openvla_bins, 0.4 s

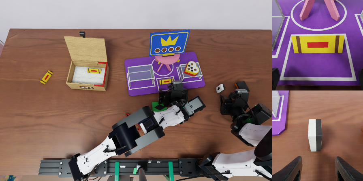R 437 32 784, 0 -62 79, 100 2 1, 40. L 169 -5 822, -14 -60 78, 99 -11 10, 93. Camera 793, 1 -35 -94

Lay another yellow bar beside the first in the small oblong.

161 129 129 128 123 117 108 105 112 110 121 123 119 253
